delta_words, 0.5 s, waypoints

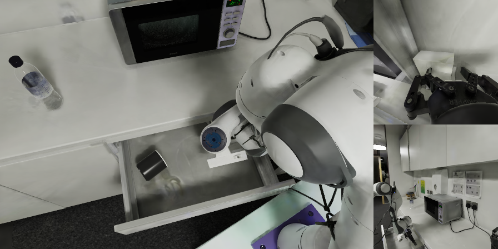R 133 881 420, 19 86 46, -95 29 -14, 88. Camera 1118, -1 89 46, 100 1 0

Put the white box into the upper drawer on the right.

R right 20 down 10 near 80 tipnear 14 cw 1 tipright 2 close 1
